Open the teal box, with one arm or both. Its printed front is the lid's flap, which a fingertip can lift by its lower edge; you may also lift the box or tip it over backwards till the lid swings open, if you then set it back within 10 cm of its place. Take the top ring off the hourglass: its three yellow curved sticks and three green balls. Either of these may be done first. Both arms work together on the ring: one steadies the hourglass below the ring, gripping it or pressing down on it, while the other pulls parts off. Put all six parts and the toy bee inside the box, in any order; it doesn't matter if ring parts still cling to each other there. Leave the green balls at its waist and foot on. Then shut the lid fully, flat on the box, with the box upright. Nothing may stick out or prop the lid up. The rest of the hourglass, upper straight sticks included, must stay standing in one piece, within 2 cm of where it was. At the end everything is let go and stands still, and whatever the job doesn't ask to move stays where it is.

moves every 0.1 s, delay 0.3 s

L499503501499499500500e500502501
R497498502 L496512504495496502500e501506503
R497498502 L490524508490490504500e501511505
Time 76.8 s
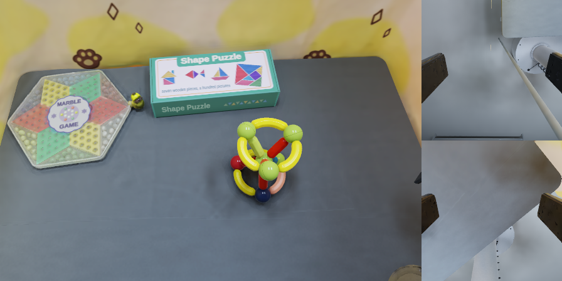C566 R595619275499600497572499431094e564598241 L365544242503600497600497501094e306512227

R498499501 L484537510486485507500e502519507
L476549509482482511500e503524508
L468562504478480515500e503530508
L460573495476479520500e503535506
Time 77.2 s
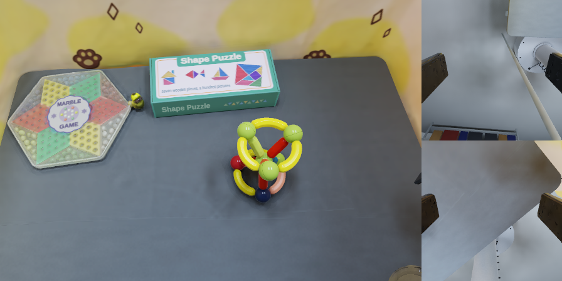C566 R595619275499600497572499431094e564598241 L361554246498599486599504515094e306517228

L451581481474480525500e503541503
L443581464473482530500e503544500
L436578447471486534500e503547495
L431567433470491537500e503548491
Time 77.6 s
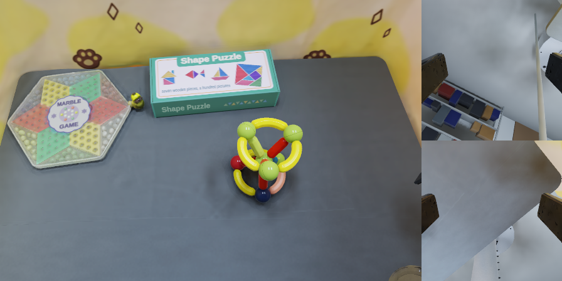C566 R595619275499600497572499431094e564598241 L343583246480585451583541538094e307531230

L429552422471497539500e503549486
L430535418471504538500e503548481
L433518420471509536500e503545477
L439503427473514534500e503541474
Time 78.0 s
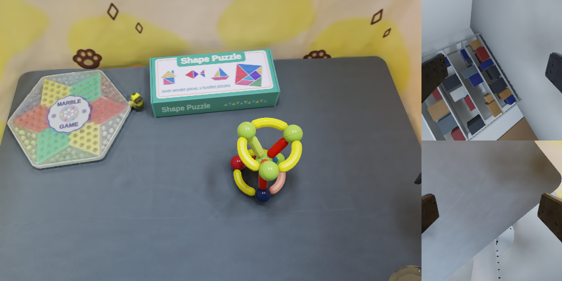C566 R595619275499600497572499431094e564598241 L313611220454538420539590520094e309550227

L447493438475518529500e502536472
L455487450477518523500e502531471
L464485462480518518500e501525473
L473486472483516513500e501519477
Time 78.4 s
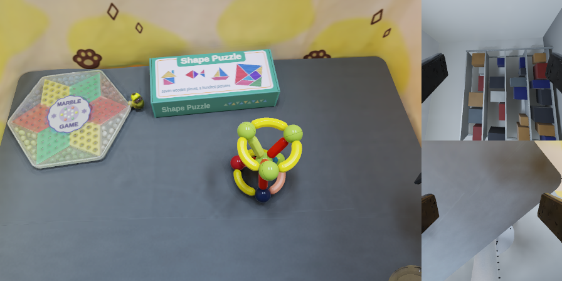C566 R595619275499600497572499431094e564598241 L285614190435477428487597481094e310567217

L483490482488512508500e501513483
L492494489493507504500e501507490
L498499495497502501500e501503496
L501501498
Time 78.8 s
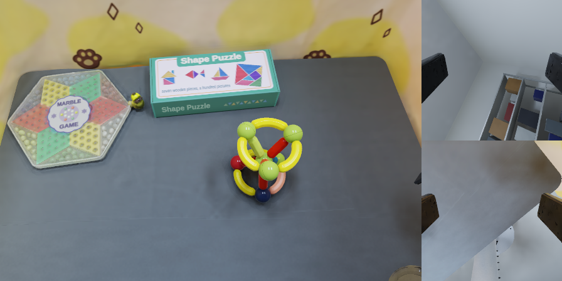C566 R595619275499600497572499431094e564598241 L272608178429447454460585465094e310576208

L502501498
L501501498
L501502499
L502502499
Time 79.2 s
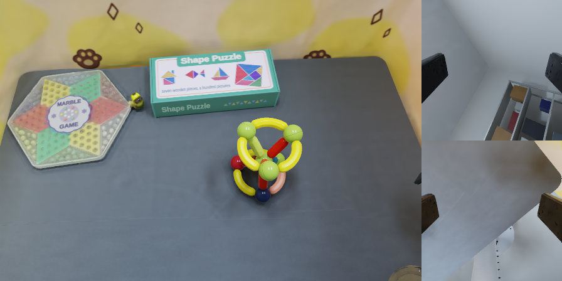C566 R595619275499600497572499431094e564598241 L271607177429445457457583465094e310578205

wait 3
L501505499499500498500e501503499
L505520498497503491500e505510495
L512540495493506482500e510519490
L522559490490507474500e515528483
L536575481488508467500e519534474
L552583469486508462500e523537465
L572587456485507458500e527538456
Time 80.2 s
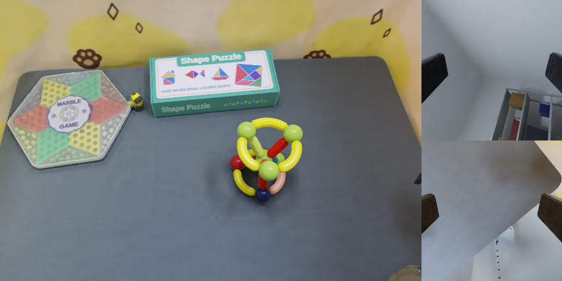C566 R595619275499600497572499431094e564598241 L276622175415460466475587458094e314584200

L591583443485505455500e529536446
L607571434486502455500e531530438
L616553433489499457500e532523435
L619534434491496459500e531514434
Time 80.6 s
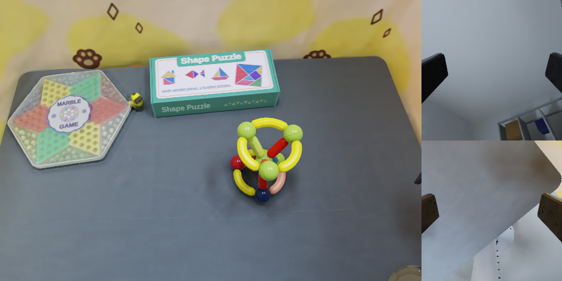C566 R595619275499600497572499431094e564598241 L305659158403512479523577440094e324598183

L613515439492494463500e529506435
L601501452495493469500e526500440
L582492466497493476500e523497450
L558490478499494483500e517495463
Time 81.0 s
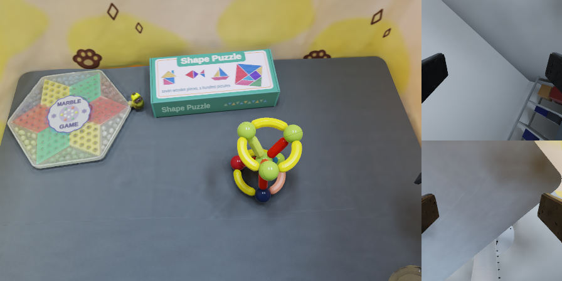C566 R595619275499600497572499431094e564598241 L353675131428562470562540432094e336605157

L533493488499496491500e510497479
L512497495499499497500e505499492
hold
hold
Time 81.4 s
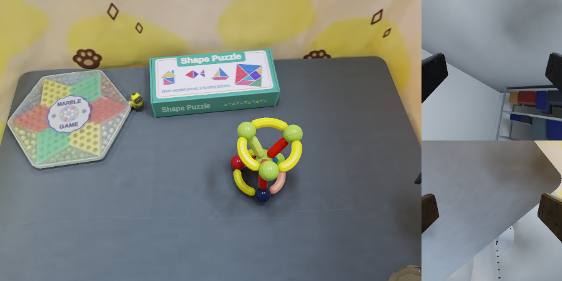C566 R595619275499600497572499431094e564598241 L378673120448577463575520437094e343605141

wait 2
L510504507503498498500e504502499
L537514528510492493500e515507498
L568522558518484487500e529514498
L592521590525477482500e542519498
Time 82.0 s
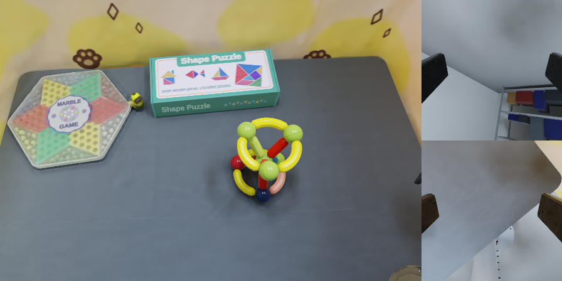C566 R595619275499600497572499431094e564598241 L381673121451579464576519438094e346606139

L599510619530473480500e552520498
L594492641534470479500e562519498
L575472651536468480500e565515499
L547456651535467483500e567511501
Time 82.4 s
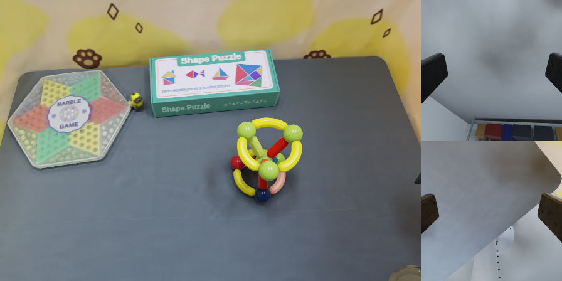C566 R595619275499600497572499431094e564598241 L417681157482597485595514471094e362611138

L517446637532468488500e567506502
L495444613528471492500e562502503
L480451584522476496500e551498503
L477462558515482497500e540497503
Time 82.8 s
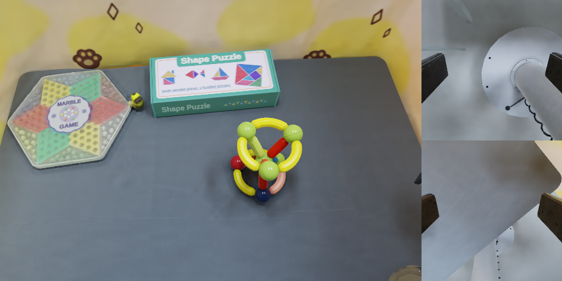C566 R595619275499600497572499431094e564598241 L439665219502594534598491520094e387616138

L484478530508490499500e523498502
L494492511503496500500e509499501
L500499502
hold
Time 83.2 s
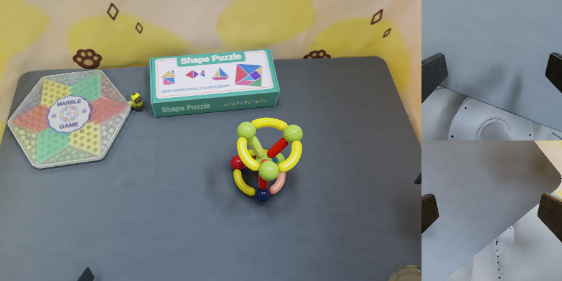C566 R595619275499600497572499431094e564598241 L431649246494583555588479542094e405616139

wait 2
L502500504e500501502
L507502515503502501500e502504510
L515504531506505503500e503507518
L521505544507506505500e507509530
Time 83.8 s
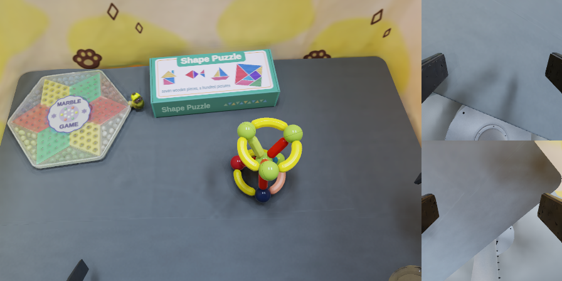C566 R595619275499600497572499431094e564598241 L432648248494583556588478542094e407617141

L527505555509507507500e510510538
L532504563510509508500e511510544
L535504568510510508500e511508549
L536502571511511507500e511505551
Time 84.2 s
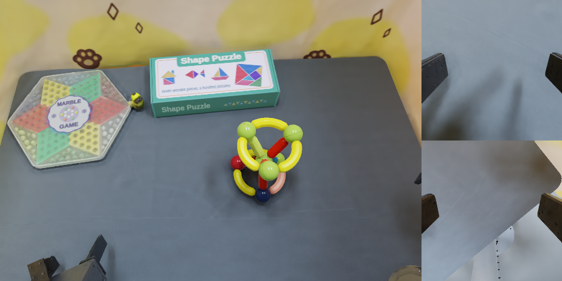C566 R595619275499600497572499431094e564598241 L441651265494576565593481532094e409620152

L536501572511511508500e511502553
L536499569510511508500e512499554
L534499563508511508500e512496551
L530499557507510507500e511494546
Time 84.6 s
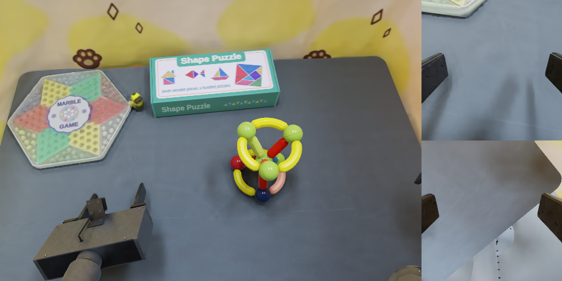C566 R595619275499600497572499431094e564598241 L456653295497565576598489514094e414622172

L526496550506508506500e510492540
L521496541505507505500e508492534
L516496530504505504500e505494524
L508498517502503502500e503496514
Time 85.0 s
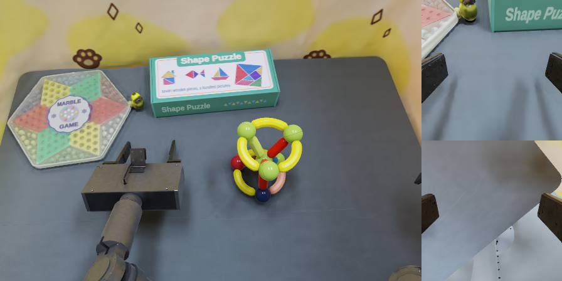C566 R595619275499600497572499431094e564598241 L469653319502556583600498498094e419620191

L503499505e501499504
hold
hold
hold
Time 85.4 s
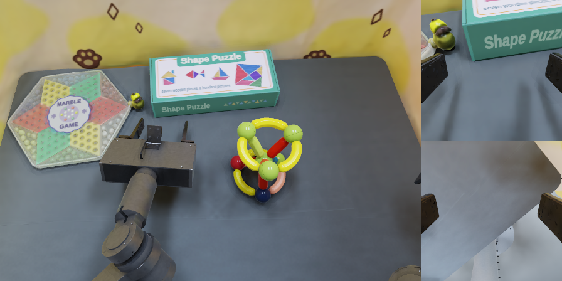C566 R595619275499600497572499431094e564598241 L474652328505553585600503493094e421618199

hold
R500502508501494498500e499501499
R499507529504480494500e498503497
R492513553508465491500e497505494
R477518568510457490500e496506492
R463520570510457492500e496507492
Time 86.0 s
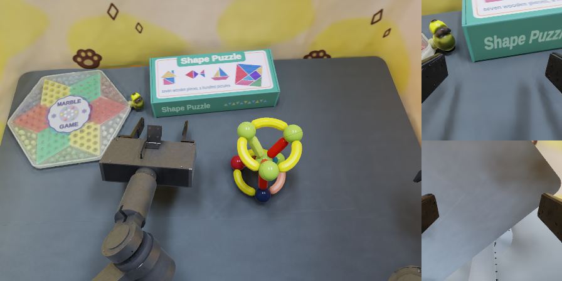C566 R595620281504600500581497441094e563598240 L474652328505553585600503493094e421618199

R456520557508464495500e497505493
R468514534505478497500e498504495
R487506513502491499500e499502498
R498501501
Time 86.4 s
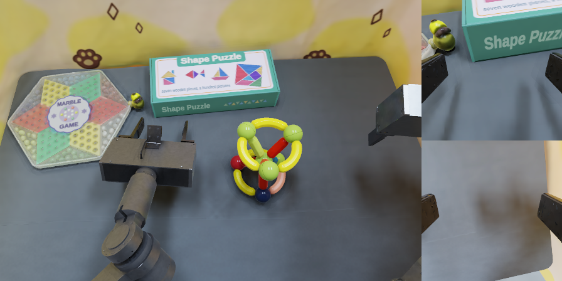C566 R582628309510598519600490498094e562600238 L474652328505553585600503493094e421618199

hold
hold
hold
R498502507501498501500e502500500
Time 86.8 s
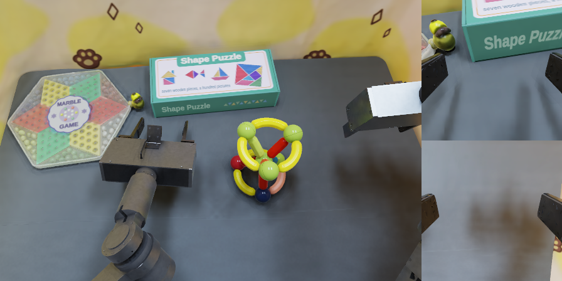C566 R578629312509597521599490506094e562601237 L474652328505553585600503493094e421618199

R493507523504491502500e506500502
R486514541507484503500e512501504
R480518553510481505500e517501506
R475519557512481508500e520501506
R472517554512483510500e520500506
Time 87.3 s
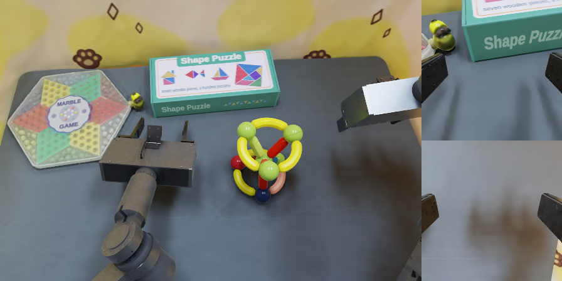C566 R575633321503596527598492519094e564601237 L474652328505553585600503493094e421618199

R475513547512486510500e518500506
R482508536510491508500e515500504
R490505521506496505500e510500503
R497501507e504500501
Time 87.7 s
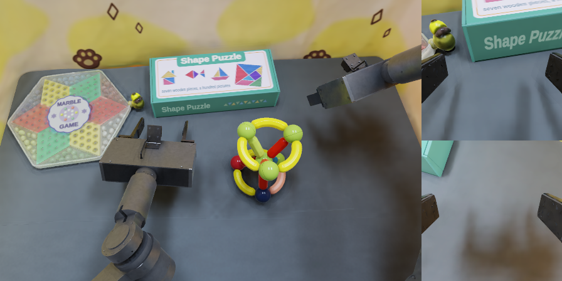C566 R563640345481589543590498544094e571601240 L474652328505553585600503493094e421618199

hold
hold
hold
hold
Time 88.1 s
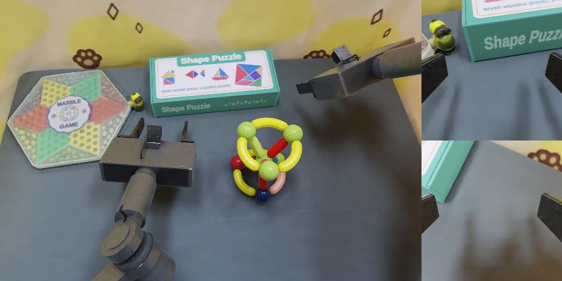C566 R561642350476585546589500546094e574601240 L474652328505553585600503493094e421618199

R497510505e500498502
R488531514e498497503
R481545518e496496504
R484538513e497496504
R492516505e498498502
R498502501
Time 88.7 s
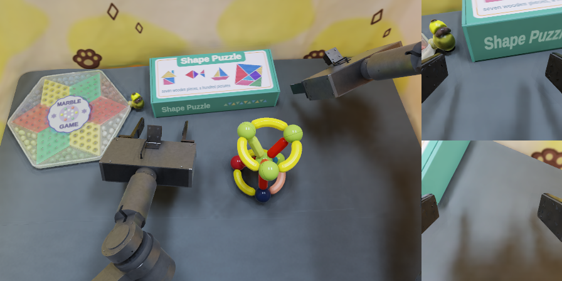C566 R558653355476585546589500546094e574601241 L474652328505553585600503493094e421618199

hold
hold
hold
hold
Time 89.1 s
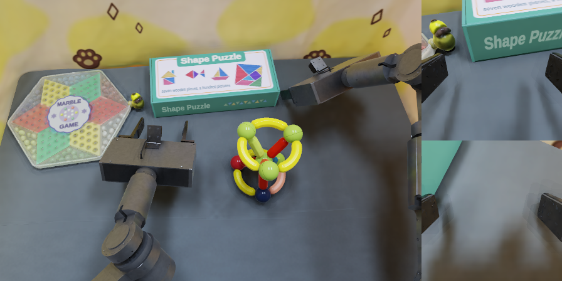C566 R556658356476585546589500546094e574600241 L474652328505553585600503493094e421618201

L502504506e501498506
L505513519e502494520
L505518528e503491528
L503513524e503492524
L501503510e501496511
L500500502
hold
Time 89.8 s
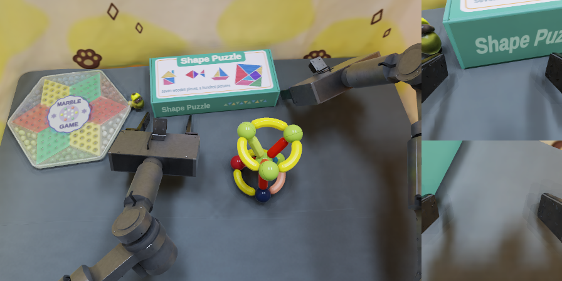C566 R556658356476585546589500546094e574600241 L475659336505554584600502493094e421616206

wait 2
L503499501500498500500
L507498501
L511498502e499495514
L513500502e496494518
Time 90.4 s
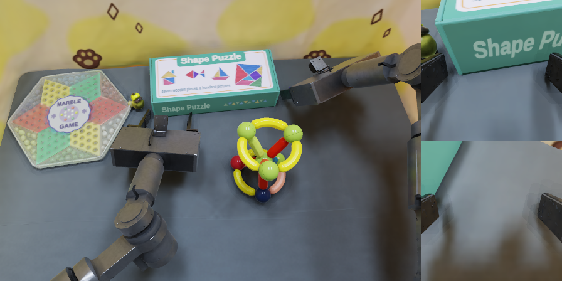C566 R556658356476585546589500546094e574600241 L476658337504553585600502494094e422615209

L510499503
L504497501502501504500
L504495499503502506500
L502493498503502509500e493496513
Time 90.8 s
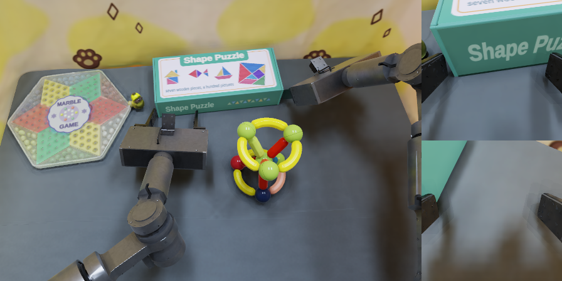C566 R556658356477585547589499546094e574600241 L479658338502553585600503496094e422613213

L500491498504502512500e491495516
L498492500505502513500
L499491501506501513500
L500489502505499511500
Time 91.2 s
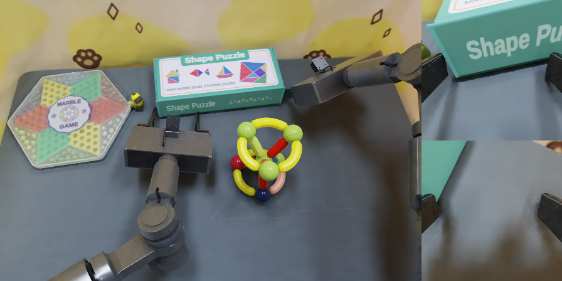C566 R557657356477585547589498546094e574600241 L479657337497550587599516494094e422612216

L500487503505498510500e507490513
L498484505505498507500e502491515
L497482506504498504500
L496478506503499497500
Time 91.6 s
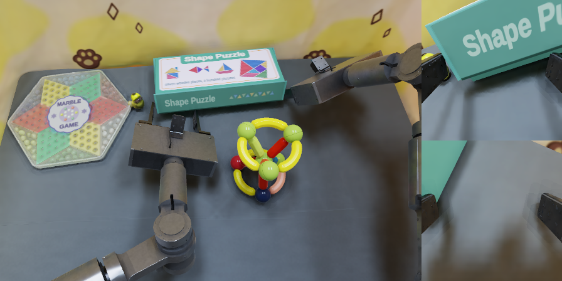C566 R557657356477585547589498546094e574600241 L478652337488542590594533497094e423609220

L495475506502500490500
L492479506501501489500e473504511
L492481506501502490500e470502513
L496490504501502495500
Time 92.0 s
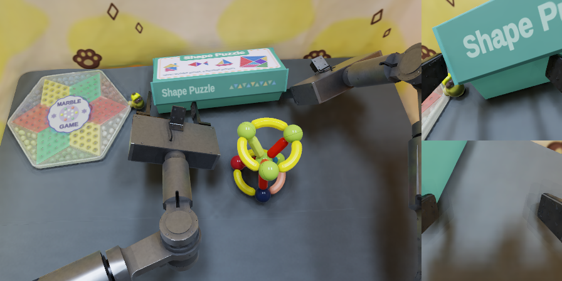C566 R556657356477585547589499546094e574600241 L478642340489537592596529500094e421608224

L498498501
hold
hold
hold
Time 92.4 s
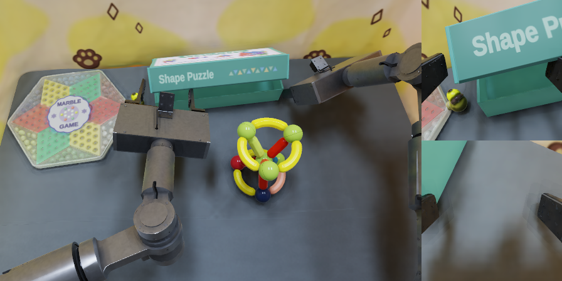C566 R556657356477585547589499546094e574600241 L476636342494536593598521498094e414609226

L500497505500501499500e501500500
L499486517500503498500e500500501
L495474529501505498500e500499502
L489464537503506498500e500500502
L484462538504506498500e500500502
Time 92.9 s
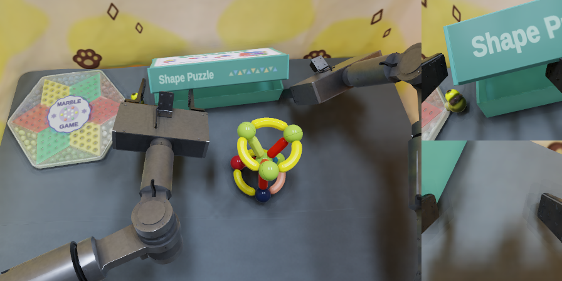C566 R556657356477585547589499546094e574600241 L475636345496537593598520496094e414609226

L482466532504505498500e500500501
L487478519504503499500e500500501
L494491507e500500500
L498498501
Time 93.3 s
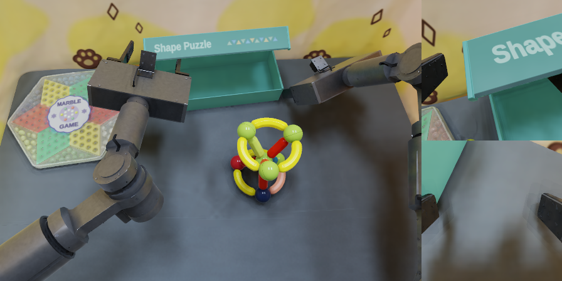C566 R556657356477585547589499546094e574600241 L469621360506533594597519488094e413609227

hold
hold
hold
L497509492498499501500e504504491
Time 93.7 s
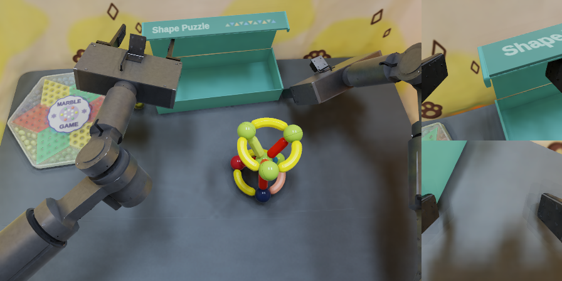C566 R556657356477585547589499546094e574600241 L468618362507531595598518487094e414610224

L489528474493499504500e510514470
L481543460489499505500e513519454
L482537465491499504500e510515461
L492517484496499501500e504506482
L498504497
hold
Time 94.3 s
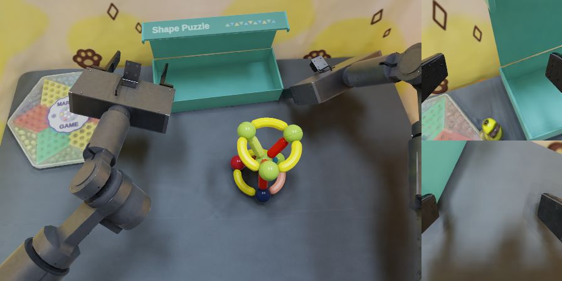C566 R556657356477585547589499546094e574600241 L462632348503542590596523486094e416614215

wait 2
L496509492498501501500e500503491
L488529474494503501500e501510470
L479544461491504500500e501514454
L481536467493503500500e501510462
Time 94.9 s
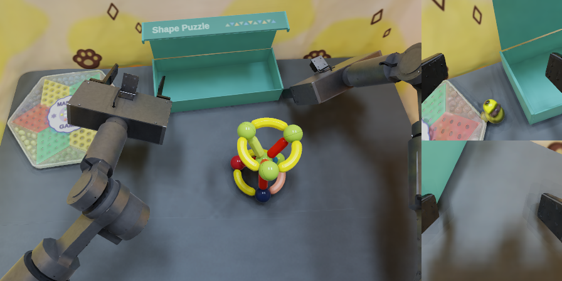C566 R556657356477585547589499546094e574600241 L461633347503543590596524485094e417617208

L491517484497501499500e501504482
L499503497
L500500500
hold
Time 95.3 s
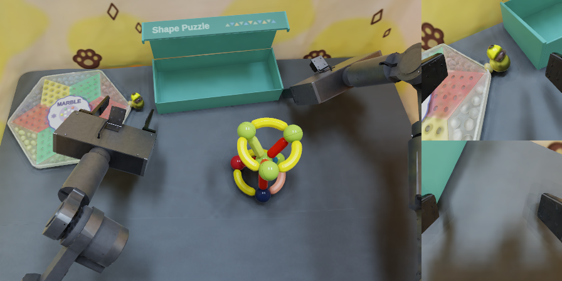C566 R556657356477585547589499546094e574600241 L454647335507552585595523479094e417620197

hold
L500500500500500500460
L500499500500500500460
L500500500500500500475
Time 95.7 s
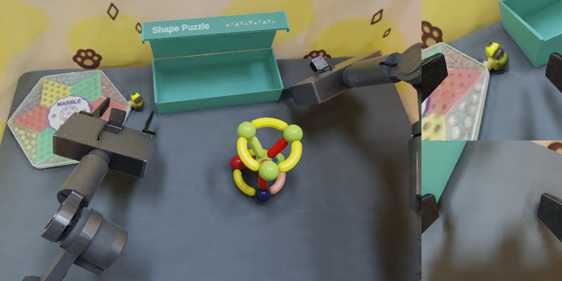C566 R556657356477585547589499546094e574600241 L454647335507552585595522479094e417620196

L500500500500500500491
hold
hold
hold
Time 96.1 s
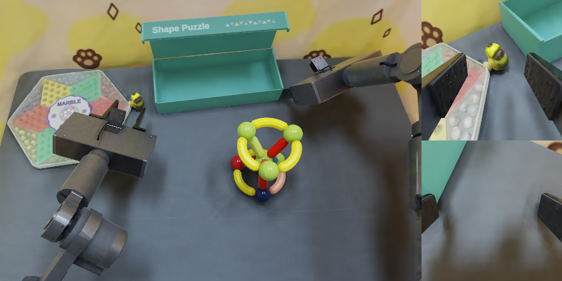C566 R556657356477585547589499546094e574600241 L454647335507552585595522479051e417620196

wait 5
L501505509e501498508
L502516528e501494525
L502521540e500491537
L500517532e500491530
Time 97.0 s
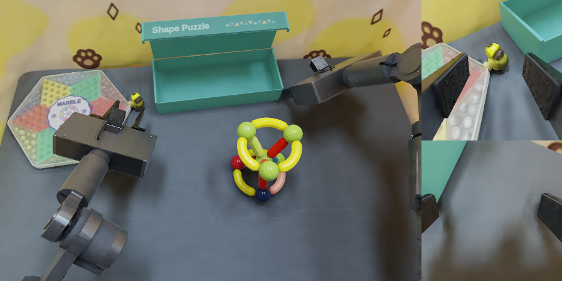C566 R556657356477585547589499546094e574600241 L454647336507551586595522479050e417620199

L500505515e500496514
L500500504
hold
hold
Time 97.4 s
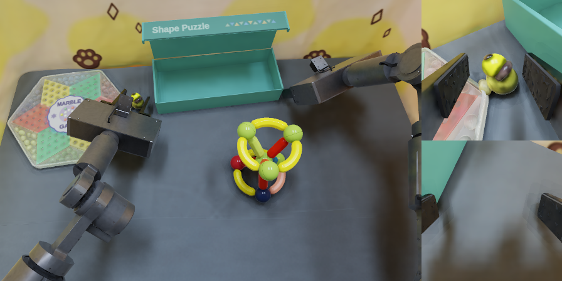C566 R556657356477585547589499546094e574600241 L454655348507552585595522479050e418617207

hold
L501500500e502499501
L504501501e503499501
L504501501e502499501
Le501500500
hold
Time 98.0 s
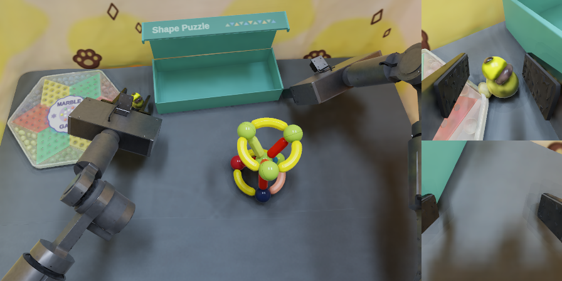C566 R556657356477585547589499546094e574600241 L455654348507551586595522479050e418617208

hold
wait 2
L500500500500500500465
L500500500500500500465
L500500500500500500484
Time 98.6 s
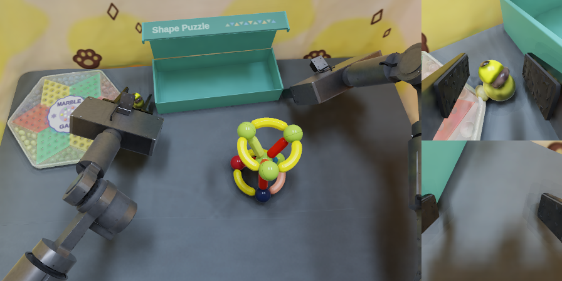C566 R556657356477585547589499546094e574600241 L456654348507551586595522479050e418617208

L500500500500500500491
L500500500500500500491
L500501500500500500491
L502491502
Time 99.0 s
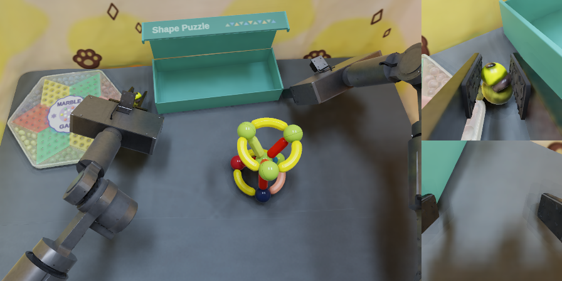C566 R556657356477585547589499546094e574600241 L456653349507551586595522479024e419617209

L504483503
L507473505
L510464508e489494522
L516465513e488490531
L520469518
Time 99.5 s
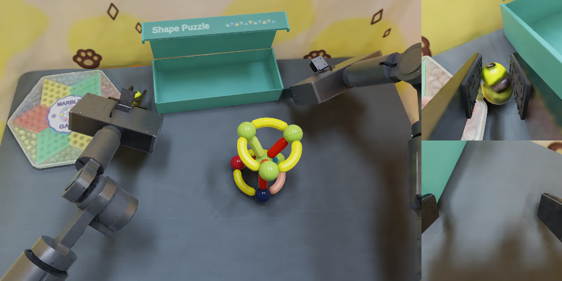C566 R556657356477585547589499546094e574600241 L457648350507552585595522479024e419615212

L510483511
L502495503e498498506
Le496500503
hold
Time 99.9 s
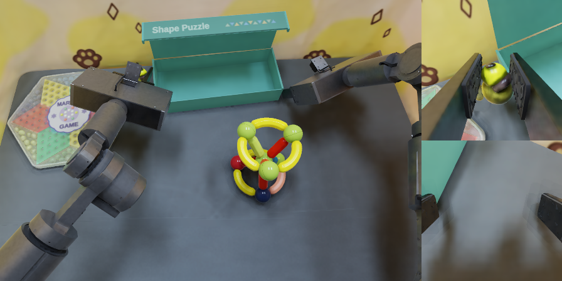C566 R556657356477585547589499546094e574600241 L463635355507551586595522479024e418612220

hold
hold
hold
hold
